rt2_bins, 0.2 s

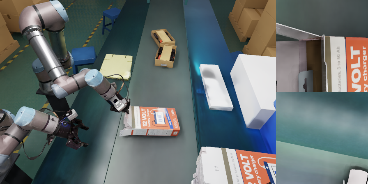R 478 -155 162, 68 21 -71, -29 96 0, 88. L 641 35 151, 47 9 -88, 86 15 48, 3. Camera 789 -594 961, -10 70 -71, 99 14 0

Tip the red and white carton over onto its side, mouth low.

0 128 128 128 128 128 128 1 126 128 119 128 130 128 255
